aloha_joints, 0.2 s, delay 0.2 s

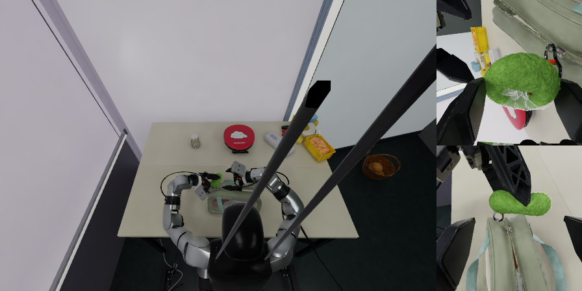R joints -81 -46 37 0 61 55 39, 311 41 260, 15 87 -47, 98 -17 -2, 81. L joints -51 49 -7 20 5 -63 -70, 319 92 228, 28 -81 -51, -13 50 -86, 58. Camera -115 50 1042, 62 4 -78, 4 -100 -2
[-0.891, 0.862, -0.129, 0.350, 0.092, -1.104, -1.219, 0.70, -1.414, -0.808, 0.640, -0.006, 1.059, 0.962, 0.686, 0.99]

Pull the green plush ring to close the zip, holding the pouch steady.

[-0.893, 0.866, -0.115, 0.343, 0.081, -1.093, -1.213, 0.63, -1.414, -0.808, 0.640, -0.006, 1.059, 0.962, 0.686, 1.00]
